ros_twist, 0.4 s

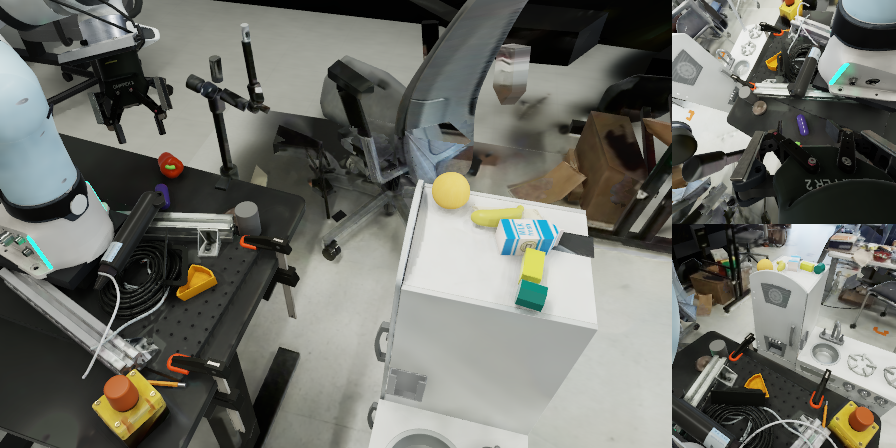R 35 212 145, 39 -42 -82, -88 -43 -20, 79. Camera 665 -429 744, -24 66 -72, 94 34 0

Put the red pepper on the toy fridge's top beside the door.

twist: {linear: {x: -0.020, y: 0.052, z: -0.065}, angular: {x: 0.02, y: 0.06, z: 0.32}}
gripper: {position: 0.079}
